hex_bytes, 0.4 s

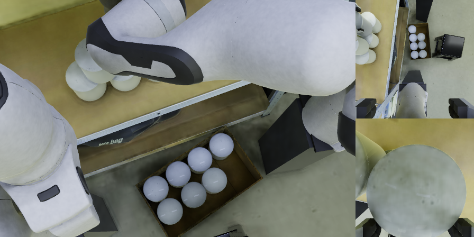R -82 746 392, 9 99 -10, 82 -2 58, 77. L -158 503 89, -2 100 2, 47 2 -88, 78. Camera 1409, 0 95 30, 100 0 0

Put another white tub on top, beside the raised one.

7718107A27F58037F7012800800800800800800000
